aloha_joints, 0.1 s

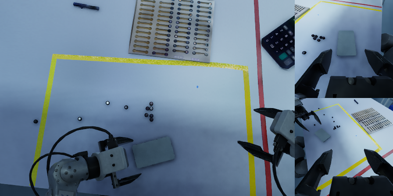R joints -14 -96 44 2 67 -18 48, 241 -225 129, 38 69 -61, 87 -49 -2, 79. L joints 10 24 -8 -35 16 28 -66, 168 42 42, 22 -78 -58, -96 -28 2, 80. Camera 159 2 691, 25 1 -97, 3 -100 -1
[0.168, 0.426, -0.136, -0.610, 0.285, 0.492, -1.154, 1.00, -0.250, -1.668, 0.765, 0.042, 1.167, -0.321, 0.838, 0.99]

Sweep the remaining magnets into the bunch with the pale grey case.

[0.162, 0.421, -0.145, -0.614, 0.285, 0.489, -1.152, 1.00, -0.247, -1.676, 0.761, 0.054, 1.178, -0.321, 0.839, 1.00]
